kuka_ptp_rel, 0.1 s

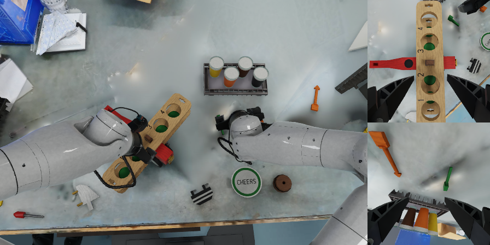R joints 21 -49 -52 -112 -50 -5 48, 491 -187 88, 58 -6 -81, -15 97 -18, 82. L joints -53 -53 59 -123 -135 37 15, 367 124 169, 20 -16 -97, -65 -76 0, 84. Camera 120 6 1026, 34 -2 -94, -5 -100 0

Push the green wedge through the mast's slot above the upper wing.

R: PTP_REL {A1 -0.28, A2 -0.85, A3 -0.62, A4 0.62, A5 0.80, A6 0.54, A7 -2.14}
R: GRIP(82.3)
L: GRIP(85.7)
